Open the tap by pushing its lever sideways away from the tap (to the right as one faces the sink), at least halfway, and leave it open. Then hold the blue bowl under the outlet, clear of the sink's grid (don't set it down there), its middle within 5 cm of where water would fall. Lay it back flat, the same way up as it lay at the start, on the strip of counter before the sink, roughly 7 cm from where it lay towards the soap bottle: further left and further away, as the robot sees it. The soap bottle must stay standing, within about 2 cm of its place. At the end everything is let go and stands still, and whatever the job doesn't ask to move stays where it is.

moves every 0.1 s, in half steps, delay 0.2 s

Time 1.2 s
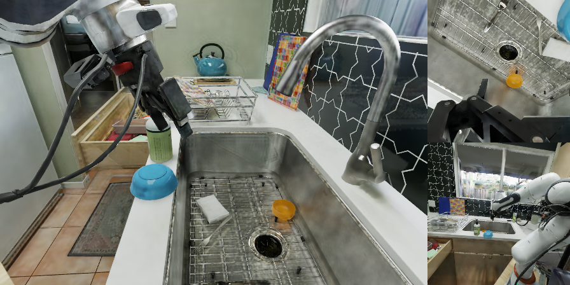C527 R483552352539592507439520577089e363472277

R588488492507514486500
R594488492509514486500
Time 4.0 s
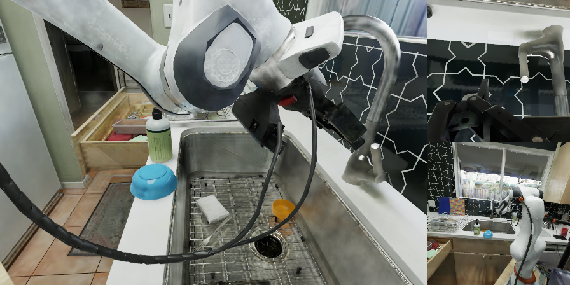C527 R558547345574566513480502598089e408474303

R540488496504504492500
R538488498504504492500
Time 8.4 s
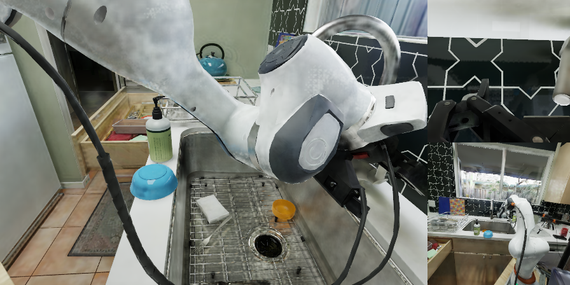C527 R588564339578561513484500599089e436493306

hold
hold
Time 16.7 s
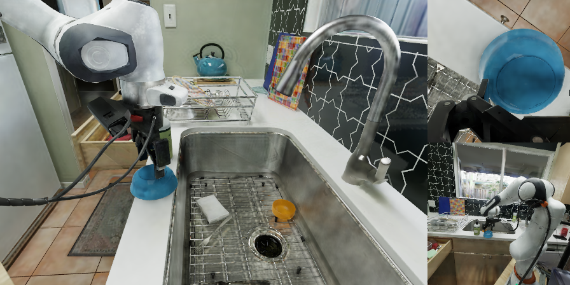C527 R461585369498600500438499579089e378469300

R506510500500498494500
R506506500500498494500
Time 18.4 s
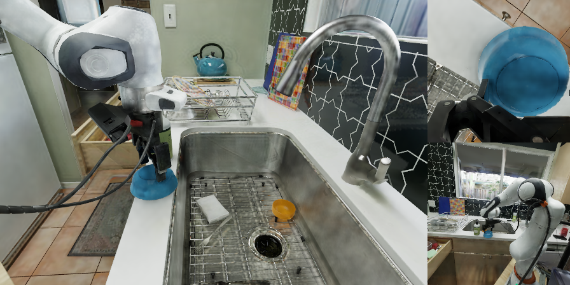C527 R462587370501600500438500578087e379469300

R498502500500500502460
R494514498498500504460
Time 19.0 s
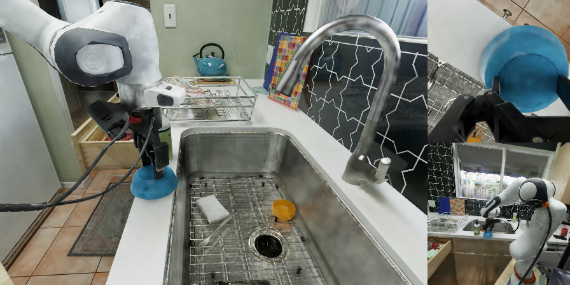C527 R462585370502600501438501578065e377469299

R498514500
R498514500
R498500500
R498486500
R506462500
R514438503
R516440505
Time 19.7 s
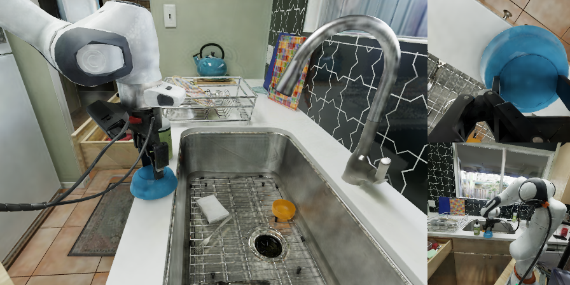C527 R462585369502600500438501578065e377469299

R516448507
R510462504
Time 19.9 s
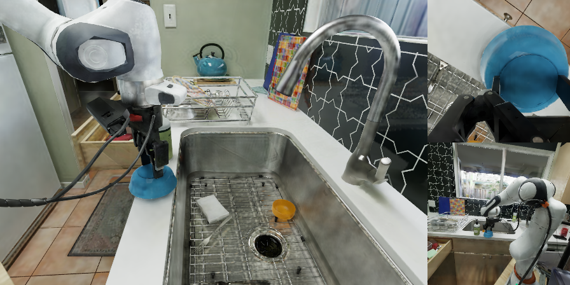C527 R462583369500600499438501579065e377469299

R506470502
R504474502
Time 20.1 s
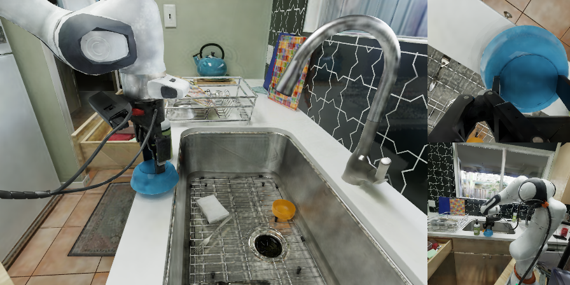C527 R463581369500600499439500579065e377469299

R504474502
R504476502
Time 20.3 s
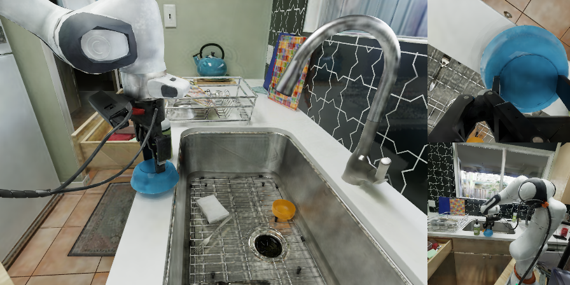C527 R463581369500600499439500579065e377469299

R502482502
R500490502
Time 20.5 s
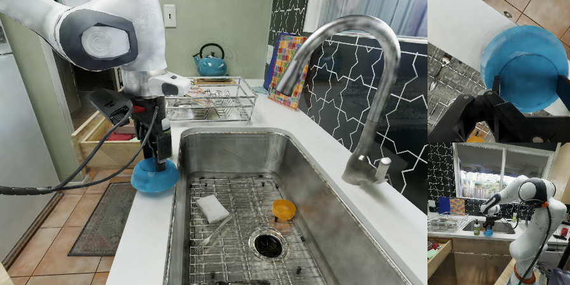C527 R464579369500600499439500579065e377469299

R496498502
R496502502
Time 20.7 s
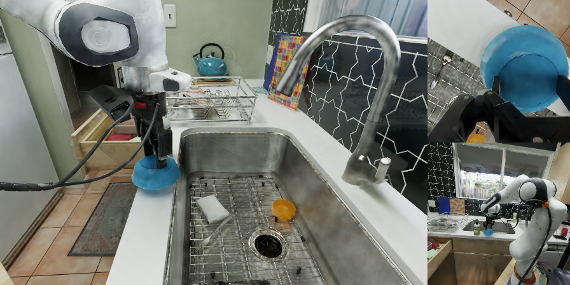C527 R464577369500600500438500579065e377469299

R496504502
R498504502
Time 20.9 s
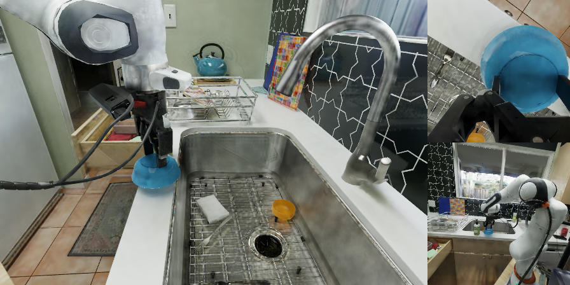C527 R464577369500600500438500578065e376469299

R498504500
R498504500
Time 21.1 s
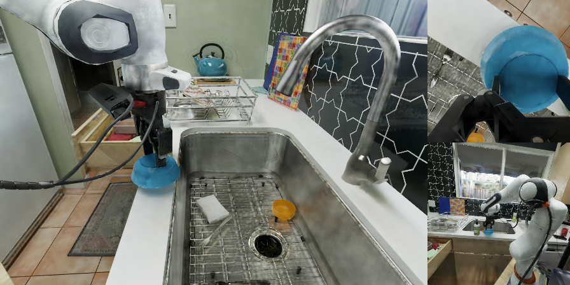C527 R464577370500600500438500578065e376469299

R500504500
R500504500
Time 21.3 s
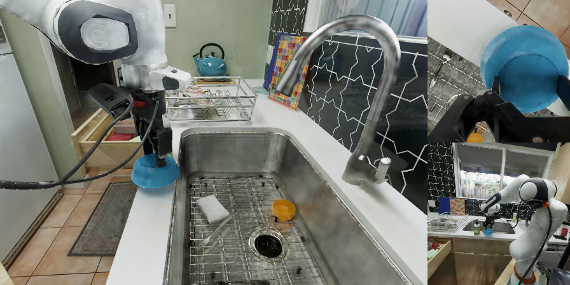C527 R464577369500600500438500578065e376469299

R500504500
R500504500
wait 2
R532504503504506492490
R562508507509510484490
R590510510511516476490
R606514509511520474490
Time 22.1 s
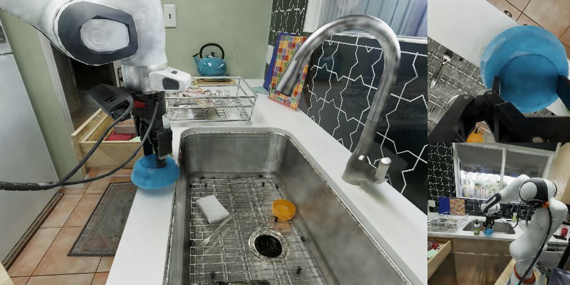C527 R465577370501600501438500578065e377469299

R610516507511522474490
R612514509511522474490
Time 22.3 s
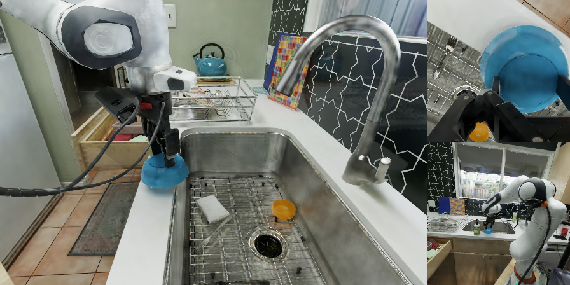C527 R471577370506600504440501580065e378469299

R614512509511524474490
R616510513513524473490
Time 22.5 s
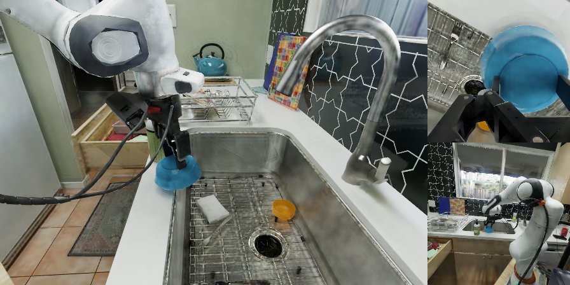C527 R478579371512599506444502583065e381469300

R617508515513524473490
R617508517513522475490
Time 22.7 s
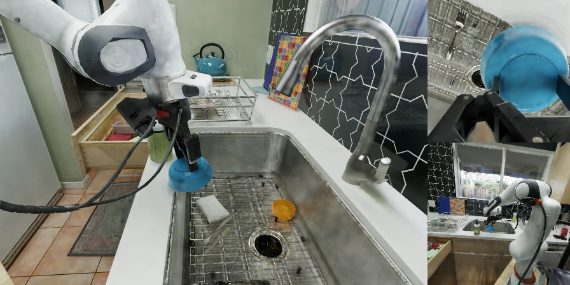C527 R485580371519598508448503585065e384469301

R619506518513522475490
R619506518515522475490
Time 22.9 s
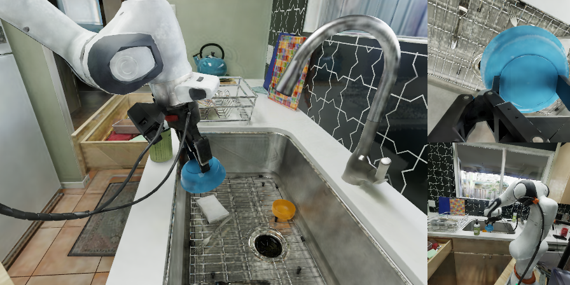C527 R493580371526596509453504588065e388470302

R621506520515522475490
R619508520517522475490
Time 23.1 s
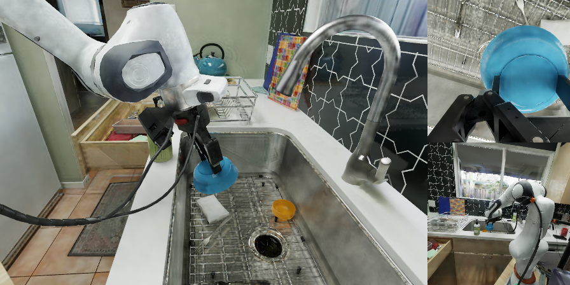C527 R500581371532594510457505590065e392470304

R613508519517522477490
R589506518515516483490
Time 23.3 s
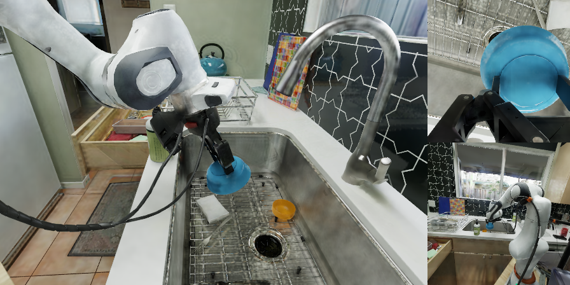C527 R508582372539591511461505592065e397471305

R579504518513514485490
R569500519513512487490
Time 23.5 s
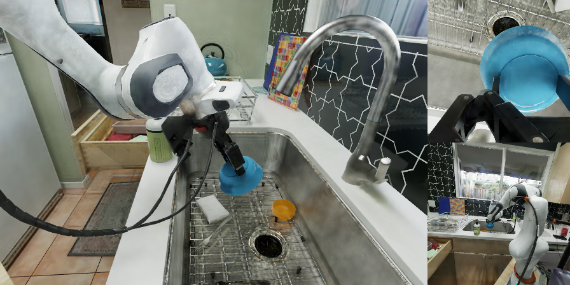C527 R515582372544589512466505594065e402473306

R565496519511512486490
R557496521511510486490
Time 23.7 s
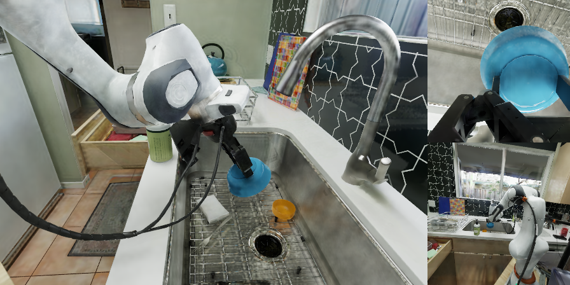C527 R520583372548587512469504595065e405474306

R549496522511508488490
R541498522510508490490
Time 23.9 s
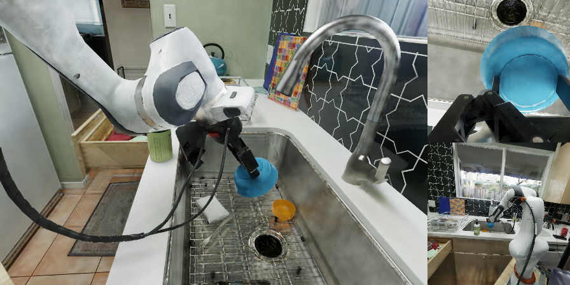C527 R523583372550586512471504596065e408475307

R535498520508506492490
R533496520508506492490
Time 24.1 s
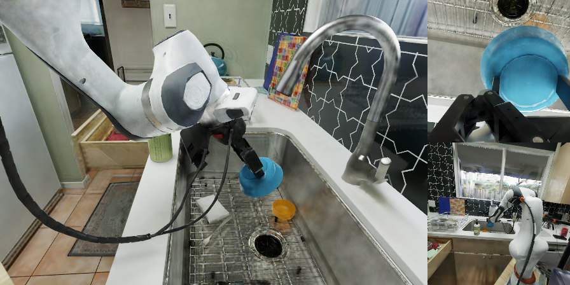C527 R526583373553584512473503596065e410476307

R533496520508506492490
R533496518508506492490
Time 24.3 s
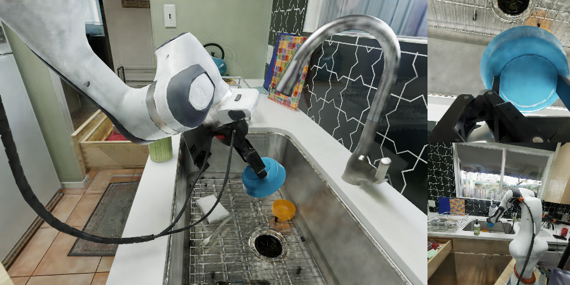C527 R528584373554583512474503597065e411477308

R527496517508504494490
R521496517508502496490
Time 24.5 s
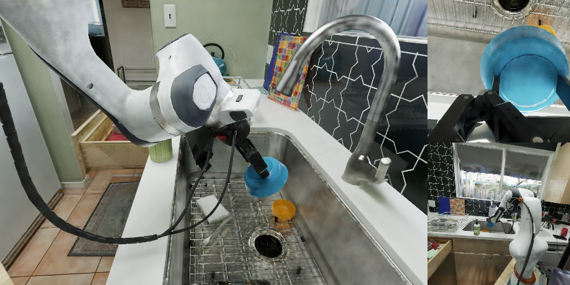C527 R529584373555583512475503597065e412477308

R515496517506502496490
R513494515506502496490
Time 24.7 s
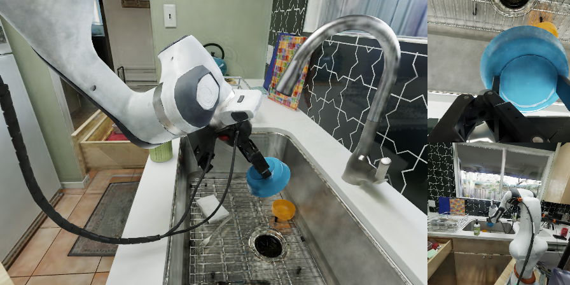C527 R531584373556582512476503597065e412477309

R511494515506502496490
R511494515506500496490
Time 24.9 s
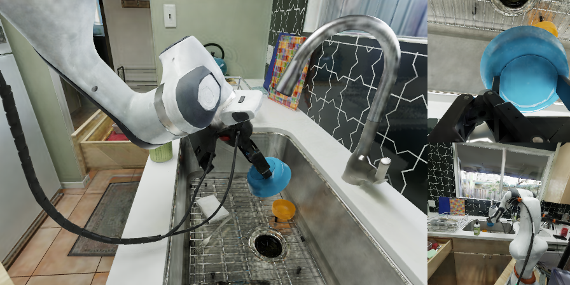C527 R531584373556582512476503597065e413478309

R510496510
R508500508
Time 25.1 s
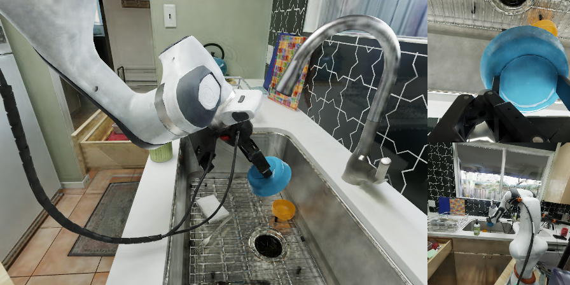C527 R531584374557582512477502597065e413478309

R504500504
hold
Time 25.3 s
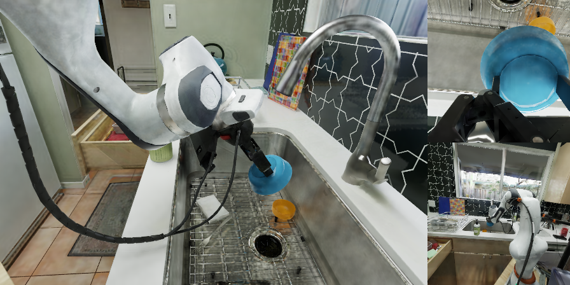C527 R532583375557581513476501597065e413478309

hold
hold
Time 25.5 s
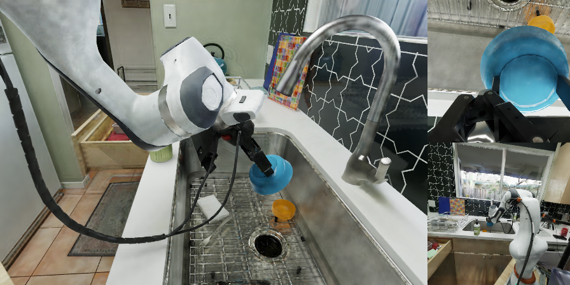C527 R532583375557581514476500597065e414478309

hold
hold
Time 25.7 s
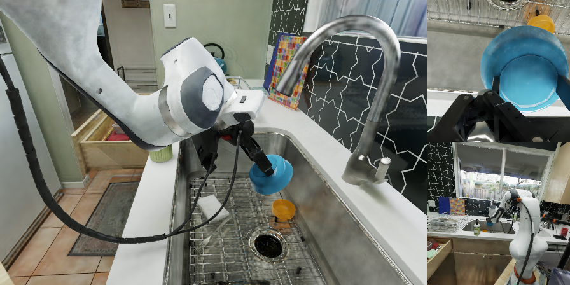C527 R533583375557581514476500597065e414478309

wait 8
R468498499494490508490
R438494499489480514490
R428494499489478516490
R408492490485472519490
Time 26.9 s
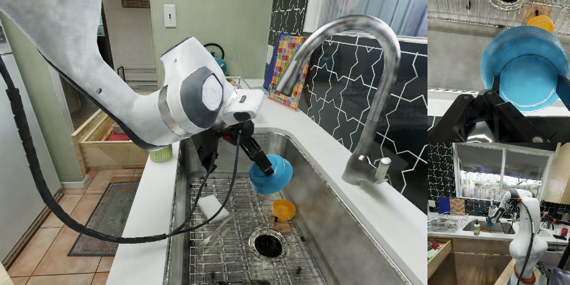C527 R532583376557581515474501597065e414478309

R397492481481470521490
R407494478481472519490
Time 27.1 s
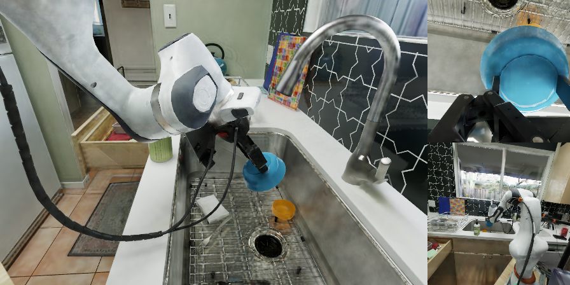C527 R528583378553583517468501595065e412477308

R401494477481470519490
R395494479479468521490
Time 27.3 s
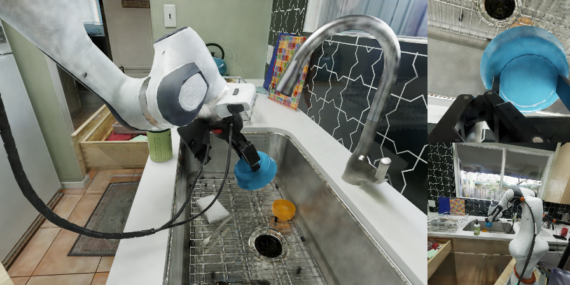C527 R522582378548586517462503592065e408475307

R405496480483472519490
R401494481483470521490
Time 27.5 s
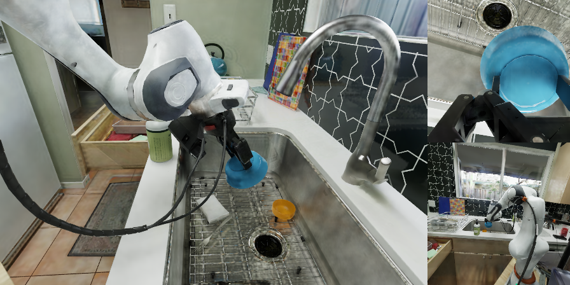C527 R516582378544588517455505589065e404474307

R395494481481468521490
R407496482483472519490
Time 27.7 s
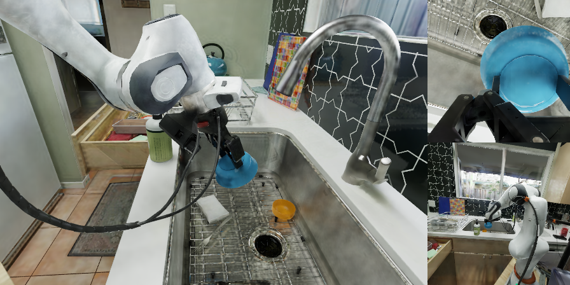C527 R510581378539591517448506585065e400473306

R400494487483468521490
R392494491485466523490
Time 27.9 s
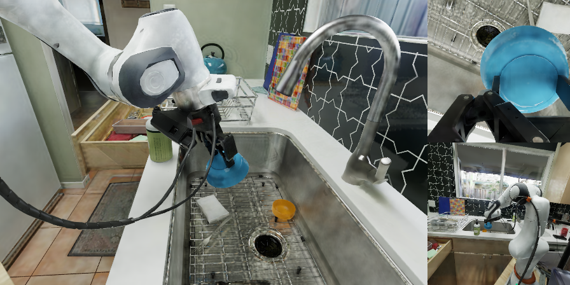C527 R504581377534593515442508581065e397472305

R402496493487470521490
R396494495487468521490
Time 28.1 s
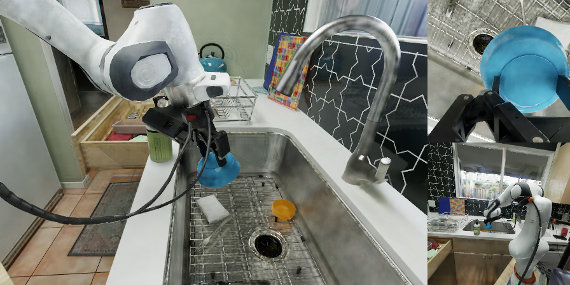C527 R499580377529595513436509577065e393471305

R390494495485466523490
R402494495487470521490
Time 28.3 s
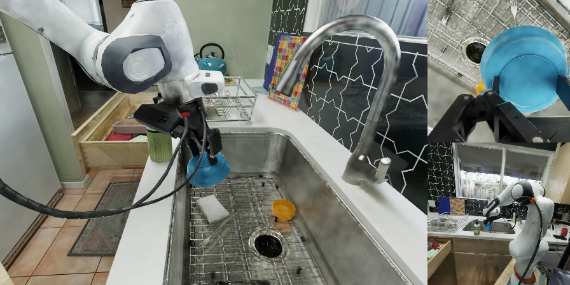C527 R493580377524596512431509572065e390470304

R398492495487468521490
R392492495487466523490
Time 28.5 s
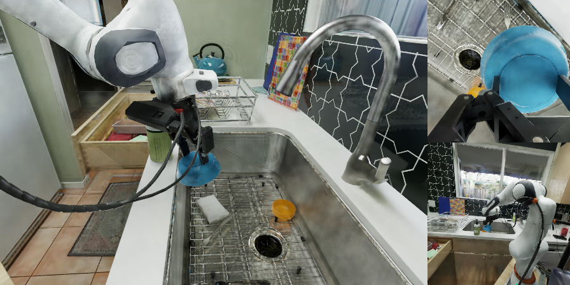C527 R487580377519598509425508566065e388470304

R402494495489470522490
R404500500489470522490
